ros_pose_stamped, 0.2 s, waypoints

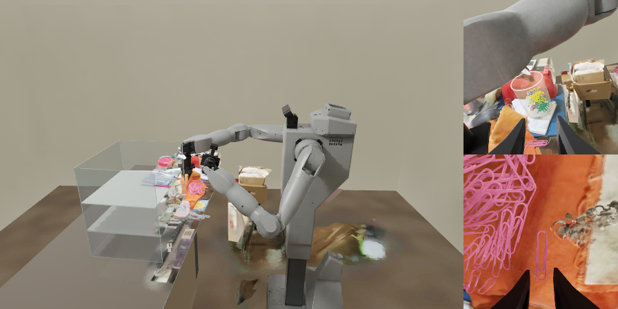R 733 75 51, 5 -1 -100, 95 32 4, 21. L 565 117 216, 11 -99 -10, -96 -8 -26, 28. Base. Head 0 34. Camera 259 1782 851, 10 -93 -34, -99 -11 0
right_pose: {position: {x: 0.7335, y: 0.0747, z: 0.0510}, orientation: {x: 0.584, y: 0.811, z: 0.008, w: 0.023}}
right_gripper: {position: 0.0208}
left_pose: {position: {x: 0.5646, y: 0.1166, z: 0.2159}, orientation: {x: 0.482, y: -0.563, z: 0.554, w: 0.380}}
left_gripper: {position: 0.0276}
base: {forward: 0.0000, left: 0.0000, turn_left: 0.000}
head: {pan: 0.000, tilt: 0.589}

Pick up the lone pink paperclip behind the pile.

right_pose: {position: {x: 0.7335, y: 0.0748, z: 0.0486}, orientation: {x: 0.584, y: 0.811, z: 0.008, w: 0.023}}
right_gripper: {position: 0.0220}
left_pose: {position: {x: 0.5647, y: 0.1167, z: 0.2157}, orientation: {x: 0.482, y: -0.563, z: 0.554, w: 0.380}}
left_gripper: {position: 0.0271}
head: {pan: 0.000, tilt: 0.587}
